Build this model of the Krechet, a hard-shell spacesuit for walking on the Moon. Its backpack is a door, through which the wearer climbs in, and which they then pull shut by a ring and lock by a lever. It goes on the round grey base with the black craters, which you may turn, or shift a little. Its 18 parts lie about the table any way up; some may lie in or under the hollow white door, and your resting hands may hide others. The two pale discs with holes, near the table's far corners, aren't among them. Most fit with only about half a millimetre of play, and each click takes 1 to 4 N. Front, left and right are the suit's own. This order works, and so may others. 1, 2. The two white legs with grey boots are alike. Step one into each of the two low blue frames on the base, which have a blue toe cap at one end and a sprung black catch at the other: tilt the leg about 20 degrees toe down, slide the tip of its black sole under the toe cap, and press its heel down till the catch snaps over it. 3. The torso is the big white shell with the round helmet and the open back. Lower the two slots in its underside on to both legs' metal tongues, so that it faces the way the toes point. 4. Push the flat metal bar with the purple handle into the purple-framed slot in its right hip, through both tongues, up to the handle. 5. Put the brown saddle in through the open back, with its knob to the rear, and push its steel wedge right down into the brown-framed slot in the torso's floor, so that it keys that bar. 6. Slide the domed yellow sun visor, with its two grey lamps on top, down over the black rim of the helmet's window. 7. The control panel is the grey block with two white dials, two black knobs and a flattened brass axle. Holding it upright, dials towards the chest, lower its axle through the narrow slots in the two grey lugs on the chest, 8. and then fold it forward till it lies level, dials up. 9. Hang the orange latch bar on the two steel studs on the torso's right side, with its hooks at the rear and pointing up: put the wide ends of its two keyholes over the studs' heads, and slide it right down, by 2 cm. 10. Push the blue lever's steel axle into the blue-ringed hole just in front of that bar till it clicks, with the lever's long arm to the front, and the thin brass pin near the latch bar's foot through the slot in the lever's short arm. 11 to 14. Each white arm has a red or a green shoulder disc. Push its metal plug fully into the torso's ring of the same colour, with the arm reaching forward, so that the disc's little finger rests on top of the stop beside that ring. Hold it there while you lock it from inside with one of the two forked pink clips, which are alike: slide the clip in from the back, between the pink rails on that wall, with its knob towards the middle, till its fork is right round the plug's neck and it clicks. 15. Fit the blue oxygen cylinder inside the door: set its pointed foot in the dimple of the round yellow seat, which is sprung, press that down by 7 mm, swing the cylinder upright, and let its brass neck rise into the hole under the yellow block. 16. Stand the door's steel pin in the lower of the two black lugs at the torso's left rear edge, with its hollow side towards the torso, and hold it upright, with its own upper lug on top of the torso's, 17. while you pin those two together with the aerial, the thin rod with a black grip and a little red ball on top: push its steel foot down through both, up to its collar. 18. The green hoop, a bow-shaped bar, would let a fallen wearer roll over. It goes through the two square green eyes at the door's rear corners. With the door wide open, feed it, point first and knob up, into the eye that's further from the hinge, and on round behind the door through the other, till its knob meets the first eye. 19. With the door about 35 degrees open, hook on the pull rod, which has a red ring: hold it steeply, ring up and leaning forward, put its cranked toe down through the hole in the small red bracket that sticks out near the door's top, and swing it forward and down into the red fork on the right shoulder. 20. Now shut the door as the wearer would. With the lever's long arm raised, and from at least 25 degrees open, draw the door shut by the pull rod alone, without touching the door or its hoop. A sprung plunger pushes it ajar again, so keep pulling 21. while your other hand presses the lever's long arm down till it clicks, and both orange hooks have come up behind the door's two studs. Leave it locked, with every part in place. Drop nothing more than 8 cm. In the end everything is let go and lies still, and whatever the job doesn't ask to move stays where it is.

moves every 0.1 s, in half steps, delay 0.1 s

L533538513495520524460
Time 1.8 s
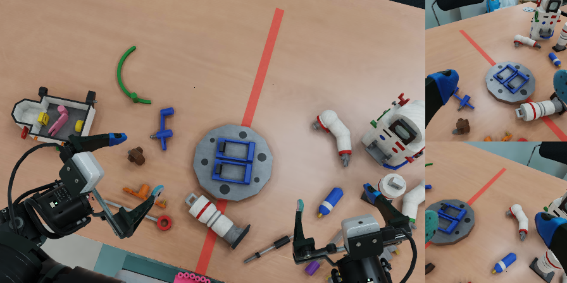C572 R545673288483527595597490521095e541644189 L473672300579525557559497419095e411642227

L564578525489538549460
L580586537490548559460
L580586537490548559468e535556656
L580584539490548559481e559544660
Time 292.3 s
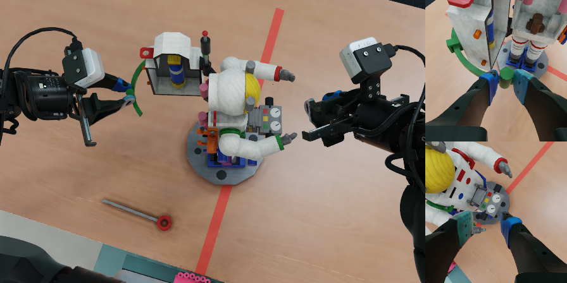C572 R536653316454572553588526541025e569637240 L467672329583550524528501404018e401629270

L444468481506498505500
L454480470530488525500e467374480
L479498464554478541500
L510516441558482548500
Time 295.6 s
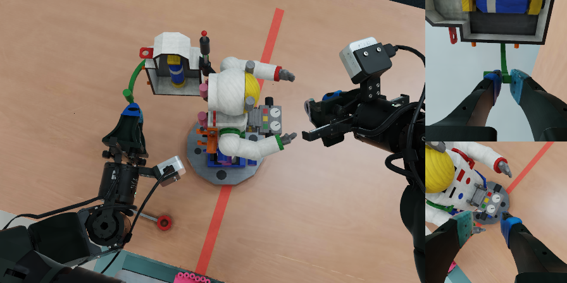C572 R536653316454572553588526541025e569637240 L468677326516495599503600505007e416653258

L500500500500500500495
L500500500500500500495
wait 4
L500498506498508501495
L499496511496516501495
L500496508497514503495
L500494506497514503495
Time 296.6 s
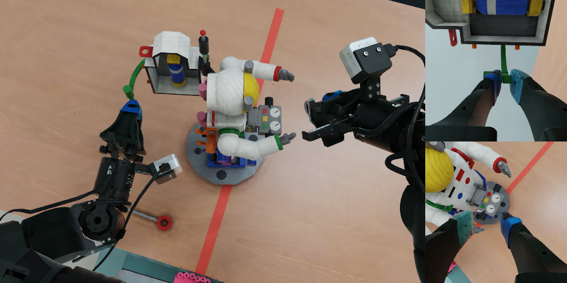C572 R536653316454572553588526541025e569637240 L468676327521496598503600503007e414652259

L501494510496518501495
L500496506499514502495
L500496506499514502495e488488495
L501496510496518501495e484484496
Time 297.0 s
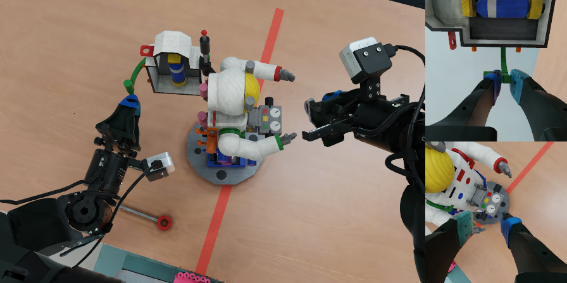C572 R536653316454572553588526541025e569637240 L468676329531498595502600501007e411648261

L498496507497512503495
hold
hold
hold
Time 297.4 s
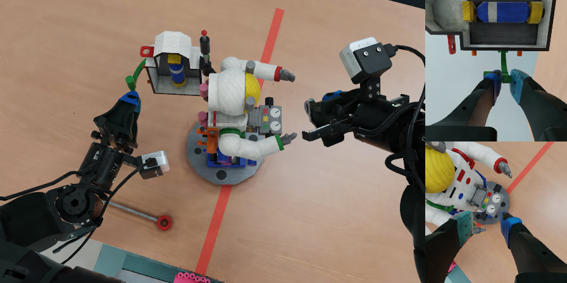C572 R536653316454572553588526541025e569637240 L468675330537500593501600499007e409647261

hold
L498500501500506500495
L497502505500508500495
L498502507501510502495
L498502507501510502495
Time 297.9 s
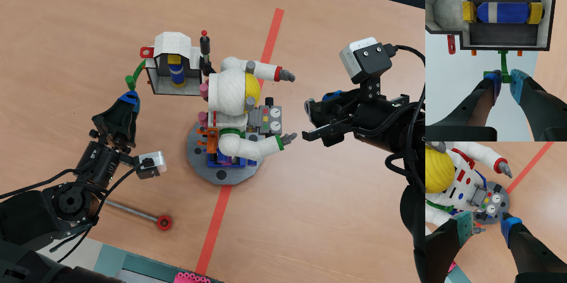C572 R536653316454572553588526541025e569637240 L468675331540500592501600499007e408646261

L498500507501512502495
L498500507500510500495e497500490
L498500507500510500495e500504487
L497502505499506498495
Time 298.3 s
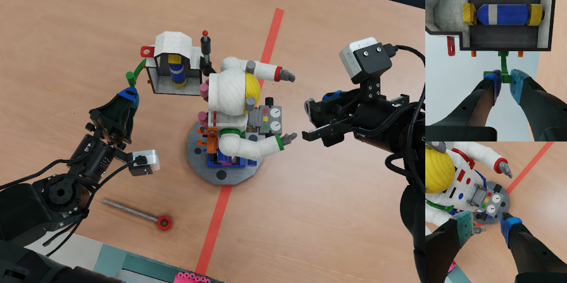C572 R536653316454572553588526541025e569637240 L468675332547501588500600499007e407644261

L499502504500506500495
L499502504500508500495
L501502504500506500495
Le502504493
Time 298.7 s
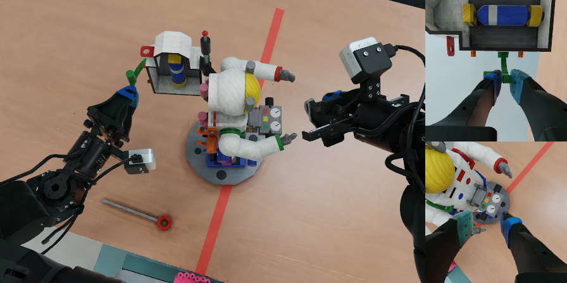C572 R536653316454572553588526541025e569637240 L467675333551500586501600499007e407644261

Le502506493
hold
hold
hold
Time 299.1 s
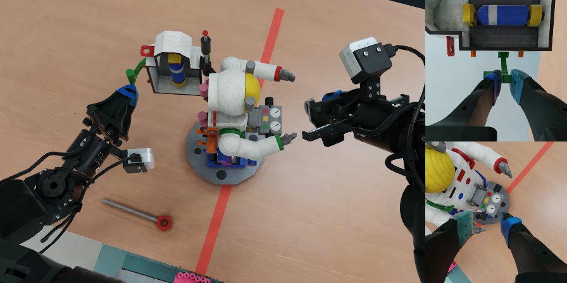C572 R536653316454572553588526541025e569637240 L467675333552501586500600499007e407645261

L500502506500510500495
L501502510502520499495
L500498508502516501495
L500500508502516501495
L501500510500522500495e506506498
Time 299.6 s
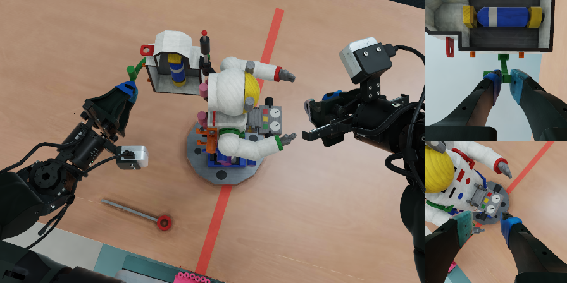C572 R536653316454572553588526541025e569637240 L468675335560499580502600499007e407644262

L501500510501518502495e507510494
L499500511500514500495
L503502512500518500495
L503502510501514502495
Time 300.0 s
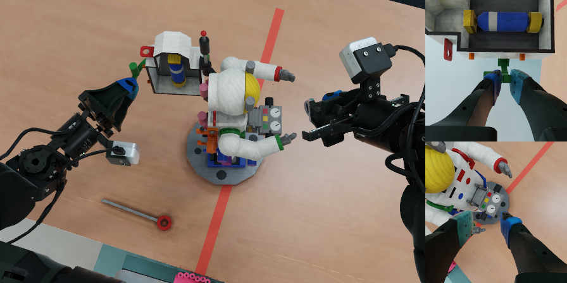C572 R536653316454572553588526541025e569637240 L468675337570499572501600500007e408645263

L501500512500514500495
L505500511498520499495e517516508
L503500510500514500495e517518501
L503500510500514500495
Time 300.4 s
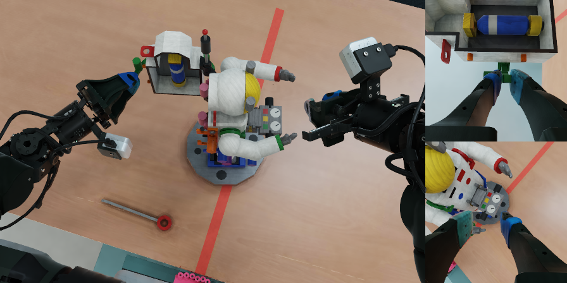C572 R536653316454572553588526541025e569637240 L469675339578500563501600499007e410646265

L505500511500520500495
L505500511501516502495
L505500511500514500495
L507500510500520500495
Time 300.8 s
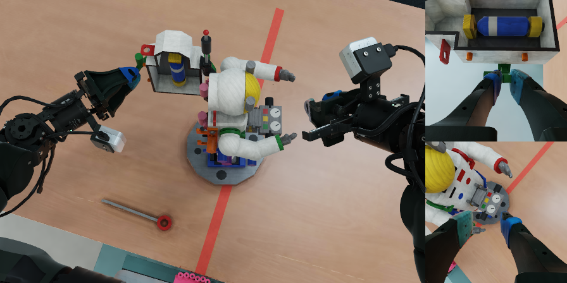C572 R536653316454572553588526541025e569637240 L469675341584500554501600500006e413648268

L505500509500516500495e523514516
L506500505500512500495e522512512
L509500502500514500495
L506500500500510500495
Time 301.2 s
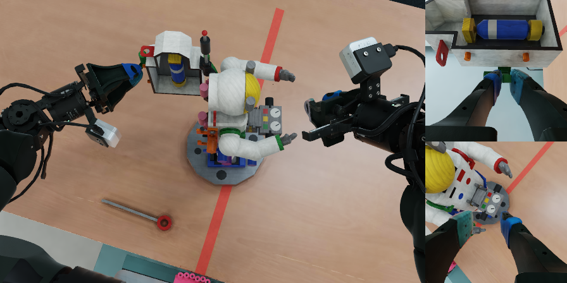C572 R536653316454572553588526541025e569637240 L470675342589500545501600500006e417649272

hold
hold
hold
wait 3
L500498494500494500495
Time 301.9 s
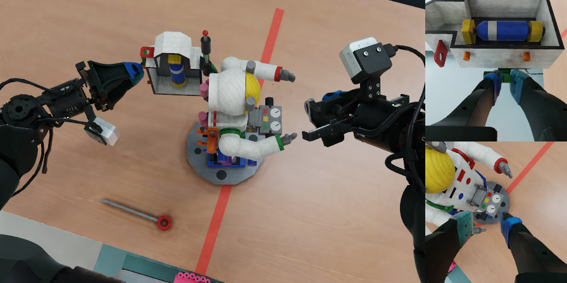C572 R536653316454572553588526541025e569637240 L471675342591500542501600500006e417649273

L497496490502484499495
L495496485500482500495
L496498487500486500495
L496498487501488502495
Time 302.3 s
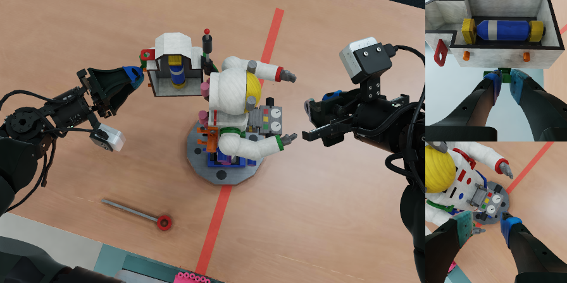C572 R536653316454572553588526541025e569637240 L471675340586499551501600500006e415649268

L496498487501486502495
L497498484500486500495e494506464
L497498484500486500495e498510463
L498498486500486500495
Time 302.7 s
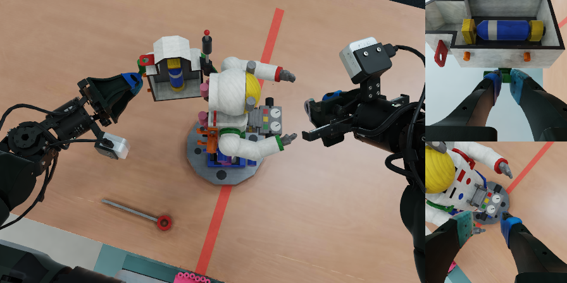C572 R536653316454572553588526541025e569637240 L470675337580500559501600500006e412649262

L498498486500486500495
L500498485500486500495
L500498485500486500495
L500498485501486498495
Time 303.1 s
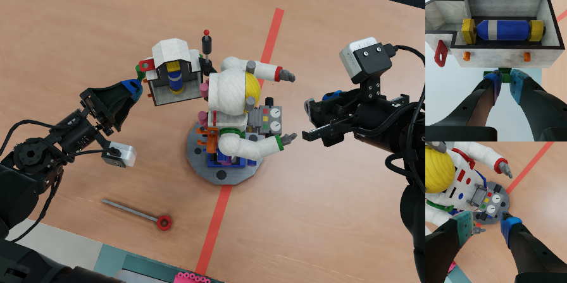C572 R536653316454572553588526541025e569637240 L470675335575500566500600500006e412650258

L502500485501486498495e509510466
L502500485500484500495e510512464
L502498485498484499495
L502498485498486499495
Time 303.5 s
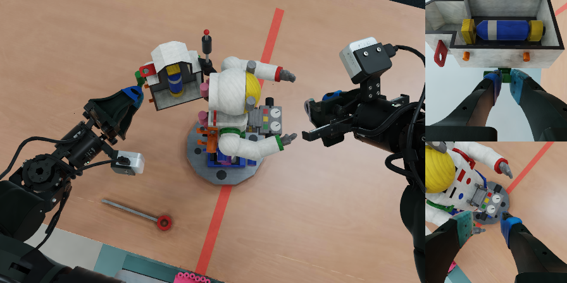C572 R536653316454572553588526541025e569637240 L470675332568499573501600500006e413652252

L502500485500486500495
L502500485500486500495
L504500484500486500495
L504500486500486500495
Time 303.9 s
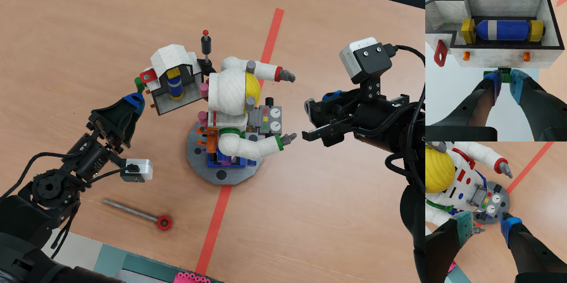C572 R536653316454572553588526541025e569637240 L471675329560499580501600500006e414652247

L504500486498488501495
L504500486498488501495
L504500486500486500495e520510469
L503500489499490498495e518508476
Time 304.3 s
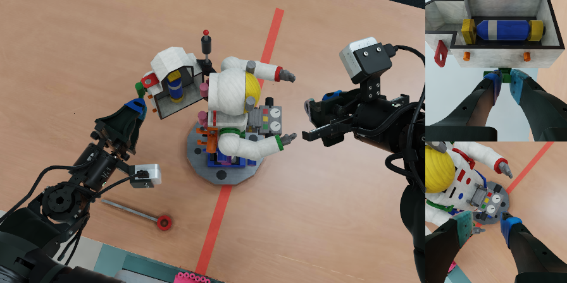C572 R536653316454572553588526541025e569637240 L471675327553499585500600500006e416654243

L503500489498490499495
L503500489499488502495
L504500486500486500495
L506500486499486498495
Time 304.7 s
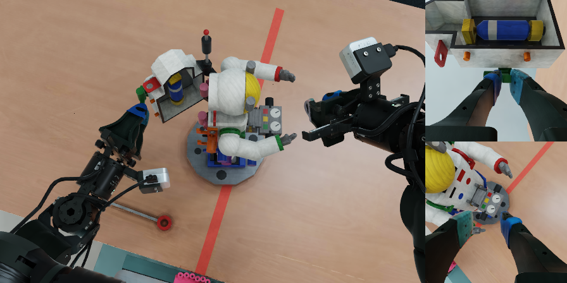C572 R536653316454572553588526541025e569637240 L472675324546500589500600500006e419655239

L506500486499486498495
L507500488500486500495
L507500488500486500495e507502496
L507500488498486499495e504502499
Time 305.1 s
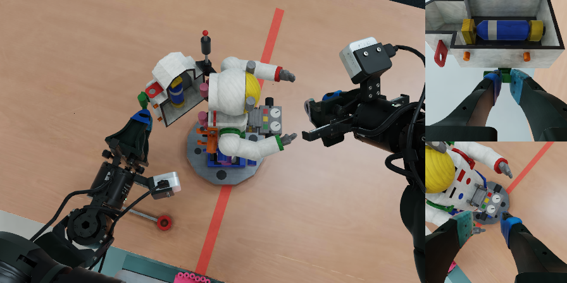C572 R536653316454572553588526541025e569637240 L473675322537499593501600500006e423656235

L509500487498486501495
L507500488501486502495
L507500488500486500495
L507500488500486500495e506506507
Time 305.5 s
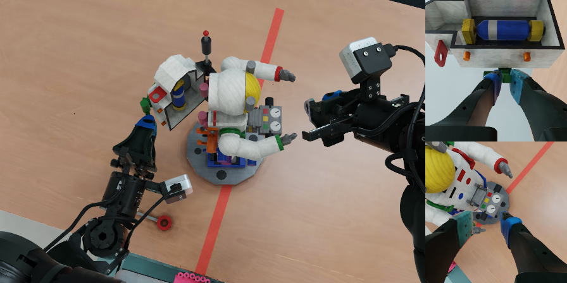C572 R536653316454572553588526541025e569637240 L475675320527499596500600501006e426657234

L509500489499484498495e502506514
L512500490500486500495
L508500491501488502495
L505500494500494500495e496504516
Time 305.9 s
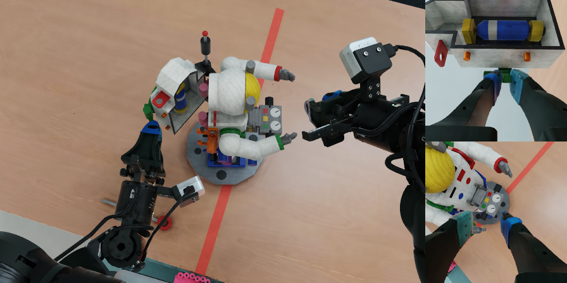C572 R536653316454572553588526541025e569637240 L476675317517500599501600500006e428659235

hold
hold
hold
hold
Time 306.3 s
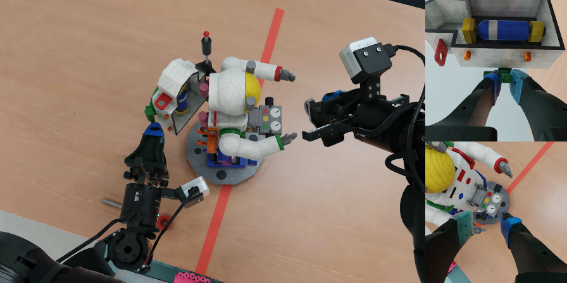C572 R536653316454572553588526541025e569637240 L477675317515500599502600500006e428659236

hold
hold
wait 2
L500500500500500500514
L500500500500500500514
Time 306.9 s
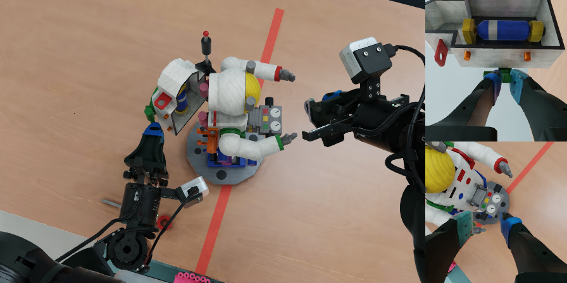C572 R536653316454572553588526541025e569637240 L477675317515500599501600500007e427659236

L473502481499498498511
L448502463e438468502
L447528455476498511507e432460503
L467548460454502522507
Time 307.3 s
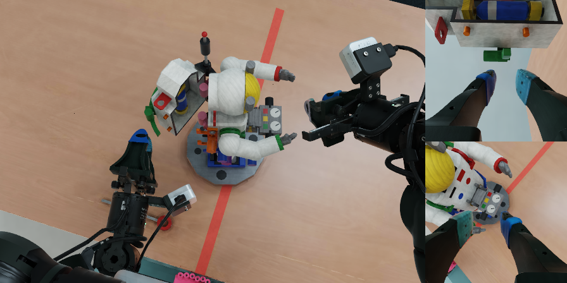C572 R536653316454572553588526541025e569637240 L469678312514506599498600494021e421655236

L481562458435498525500
L482570459427496530500
L485568463426496532500
L482568466426496532500
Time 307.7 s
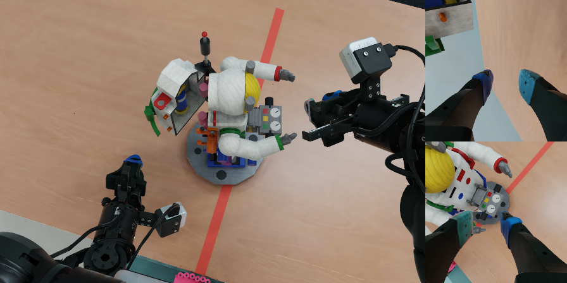C572 R536653316454572553588526541025e569637240 L466692304508551586480585451025e417652236

L487564468427494530500
L483564472428494532500
L485568471428494532500e505524636
L477566480430502537500
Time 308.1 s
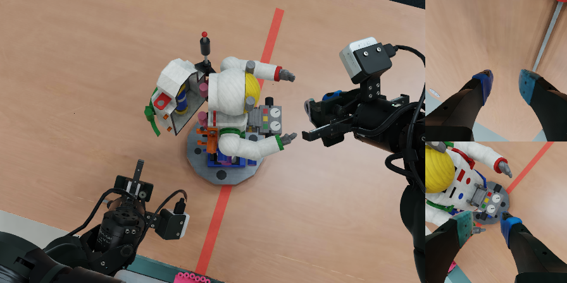C572 R536653316454572553588526541025e569637240 L463709293487592537468532411025e423657246

L481550491449502532500
L485536500467500522500
L484516511487502514500e506478569
L494504508498500507500e503490526
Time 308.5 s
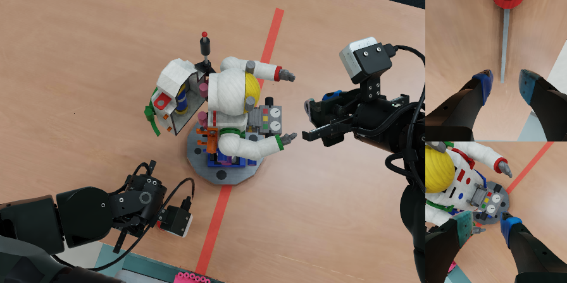C572 R536653316454572553588526541025e569637240 L460717290474596510465501406025e424656268

hold
hold
hold
hold
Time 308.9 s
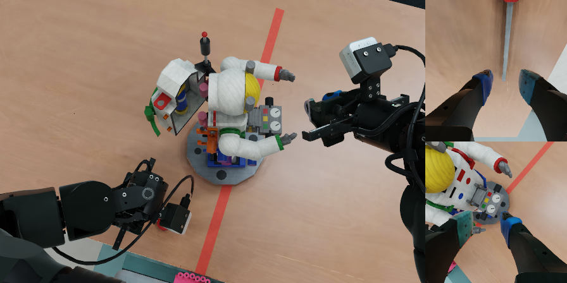C572 R536653316454572553588526541025e569637240 L460717291472595510465500406025e424655271

L496520499498500499500
L490538501496498499500
L485544500
L489540499e508494519
L495528497e504492522
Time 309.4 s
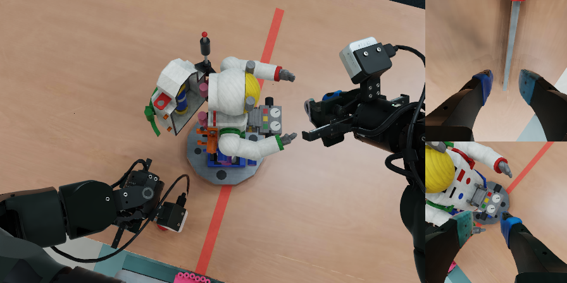C572 R536653316454572553588526541025e569637240 L458725291472596507467498406025e425655272

L495516504
L493506506501500502476
L496502501501500502476
L500500500500500500488
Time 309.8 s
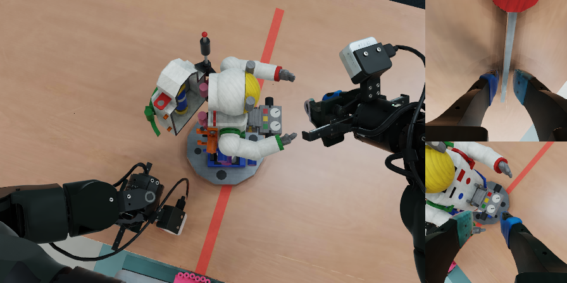C572 R536653316454572553588526541025e569637240 L457727291472596507466497406004e425654274

hold
hold
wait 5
R462474492507478490522
R427448484517456478522
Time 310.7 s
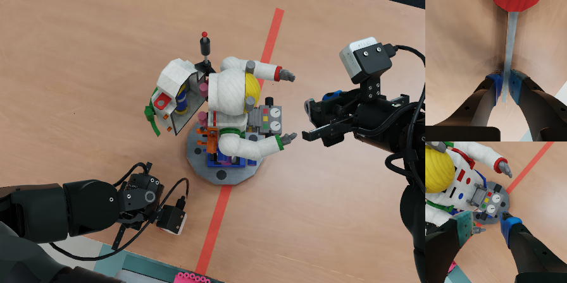C572 R534653315454573551587524544035e568637242 L457727291472596507466497406004e425654274

R396438480526440469512 L504470501
R389450476527436465500 L509438502501500496497
R384462476527432465500 L534424488491480476497
R385466477529432464500e480456573 L552424472482458459497e463464517
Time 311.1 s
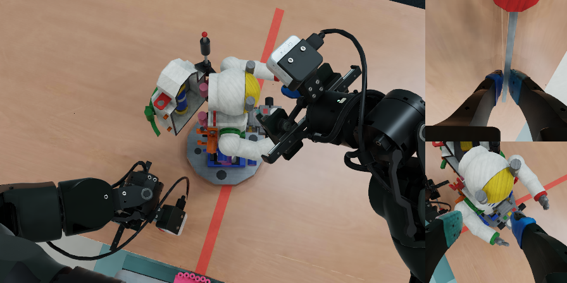C572 R516643312450575544566500575046e566635251 L459720289474597504469495405004e423652274

R387474477529434462500e474446574 L554426463477442459497e464464513
R388478474529434462500 L543426462478436467497
R388486474527432463500 L537422479483430472497
R391492476527434463500 L530416495486426475497
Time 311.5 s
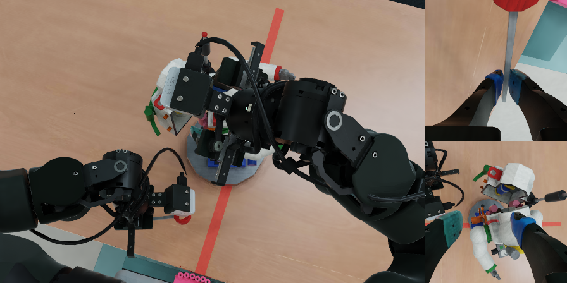C572 R493639306450579535522472594046e559627266 L468705282503599483508483402004e416646275

R425506485517456474500e459448545 L521408544497446470497e458448506
R458514491511476486500e487456520 L513404582508466464497e458436512
R493514504506494492500 L505402601520482448497
R501506502 L506404590523492431497
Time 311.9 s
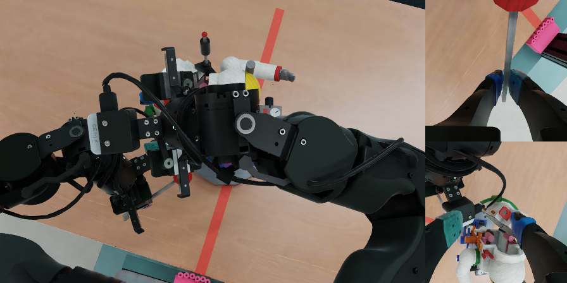C572 R479639303453583531490460591046e551619275 L473687290533593485534474410004e407636274

Re510470499 L490412557526488432497
Re512462499 L481418535527480436497
R507500504 L478444504520484455497
R505502503 L483464491514486469497
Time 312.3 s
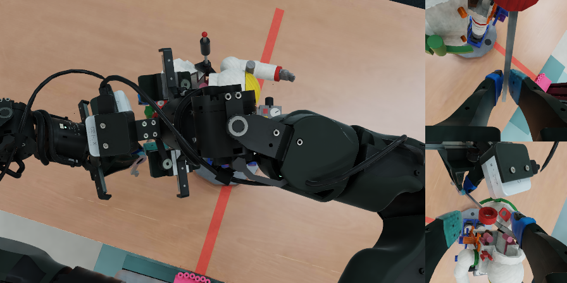C572 R479640303453583531489460591046e552616275 L473669302574567508531476408004e397615267

L489488484504492486497
L493502490
L499502496
hold
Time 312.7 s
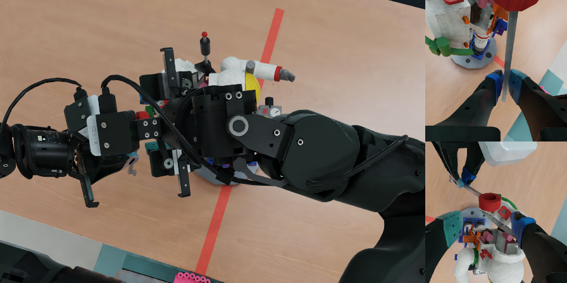C572 R479640303454583531489460591046e552615274 L471666301580558514533476409004e397603267

hold
hold
hold
L504500499e500504500
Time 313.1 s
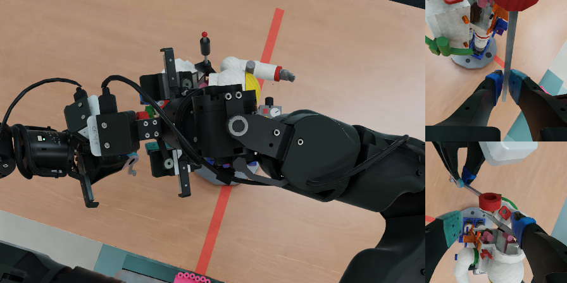C572 R479640303454583531489460591046e553615274 L471666300580559514533476409004e397603267

L511500495499506498497e499514502
L522498489497510497497e499526502
L532496487496512493497e497540503
L536494487498512492497e498550499
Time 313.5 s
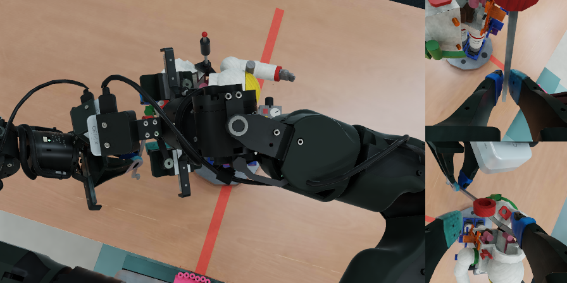C572 R479640303454583531489460591046e553615274 L474666299581558509529475407004e397606267

L536490489500512492497e498558494
L531488493500510492497e500562485
L520490496500504492497e501566475
L507494502e502564464
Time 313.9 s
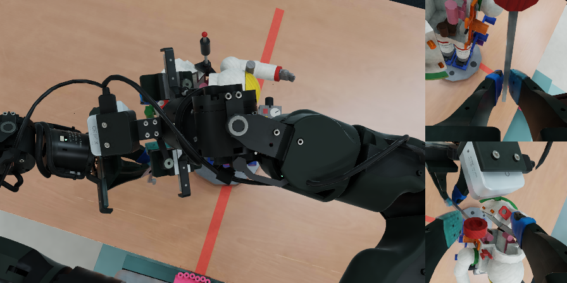C572 R479640303454583531490460591046e553615274 L480664296583555503520474406004e397617265

L494496508501494498497e505558459
L482498516502490501497e505552455
L472502517503488503497e507544452
L467504516501486504497e509536454
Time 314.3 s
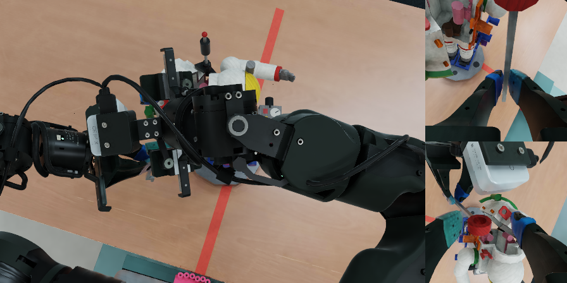C572 R479640303454583531490460591046e553615274 L478664298583555506523475406004e398627258

L466508512500486506497e509526458
L471508508499488504497e507518467
L481504506501492502497e504510478
L490502503e503506489
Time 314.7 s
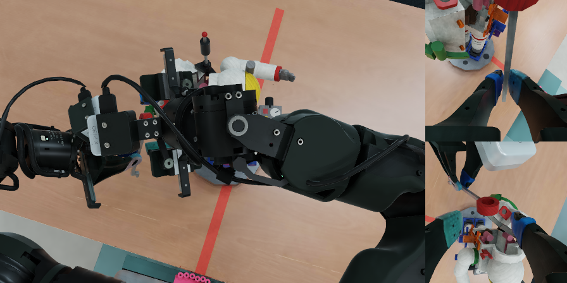C572 R479640303454583531490460591046e553615274 L472665300580558513532476408004e399632251

hold
hold
hold
hold
hold
